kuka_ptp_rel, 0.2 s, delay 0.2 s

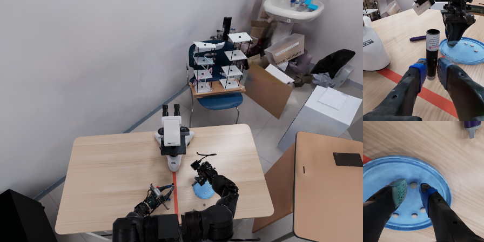R joints 42 25 -68 45 52 9 -57, 301 -171 16, 0 0 -100, 54 -84 0, 18. L joints -14 -14 45 28 4 -22 -66, 263 11 80, 54 -84 0, -84 -54 0, 12. Camera -114 -37 1285, 56 -3 -83, -9 -100 -2

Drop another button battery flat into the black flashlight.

R: PTP_REL {A1 0.10, A2 -0.01, A3 0.05, A4 -0.19, A5 0.28, A6 0.37, A7 -0.02}
R: GRIP(3.4)
L: GRIP(0.0)
